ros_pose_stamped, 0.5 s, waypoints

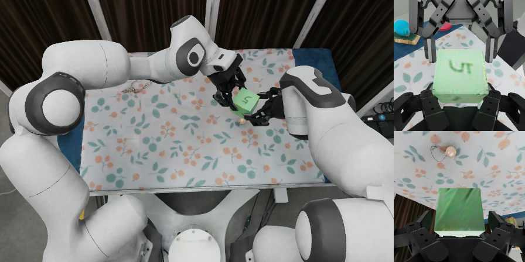R 459 -136 197, 33 63 -71, -88 47 1, 85. L 482 -93 189, -33 -63 -70, -88 47 0, 59. Camera -30 22 1121, 38 2 -92, 9 -100 2
right_pose: {position: {x: 0.4590, y: -0.1358, z: 0.1973}, orientation: {x: -0.475, y: 0.792, z: 0.201, w: 0.327}}
right_gripper: {position: 0.0850}
left_pose: {position: {x: 0.4822, y: -0.0926, z: 0.1893}, orientation: {x: 0.476, y: -0.791, z: 0.198, w: 0.330}}
left_gripper: {position: 0.0590}

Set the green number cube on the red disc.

right_pose: {position: {x: 0.4651, y: -0.1286, z: 0.1891}, orientation: {x: -0.477, y: 0.791, z: 0.198, w: 0.329}}
right_gripper: {position: 0.0849}
left_pose: {position: {x: 0.4823, y: -0.0923, z: 0.1894}, orientation: {x: 0.476, y: -0.791, z: 0.198, w: 0.329}}
left_gripper: {position: 0.0192}
